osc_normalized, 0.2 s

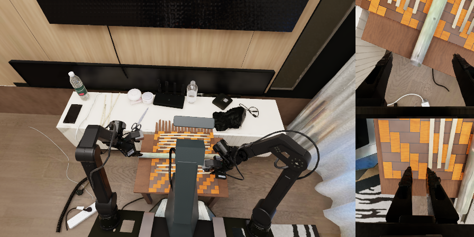R 178 -132 124, -2 38 -92, 100 4 -1, 15. L 281 248 120, 22 -52 -83, -92 -39 0, 79. Camera -147 26 1049, 56 3 -83, 6 -100 1

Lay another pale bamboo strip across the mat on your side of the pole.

[-0.005, -0.002, -0.005, 0.000, 0.000, 0.000, 0.70, 0.193, 0.244, 0.032, -0.093, -0.059, 0.219, -0.64]
